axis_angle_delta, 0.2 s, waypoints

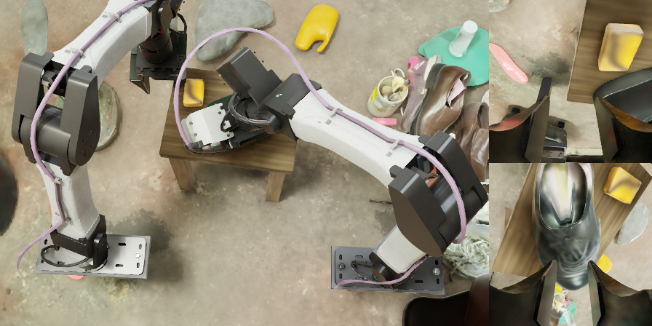R 260 8 392, 18 44 -88, 84 40 37, 34. L 331 173 361, 8 5 -100, 5 -100 -4, 51. Camera -115 -15 1292, 30 2 -95, 5 -100 0

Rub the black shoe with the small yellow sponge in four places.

right position: -0.8 -5.0 1.6; rotation: 0.16 0.25 -0.95 8.6; gripper: 3.4
left position: -0.7 2.8 2.8; rotation: -0.24 -0.94 -0.23 8.2; gripper: 5.2
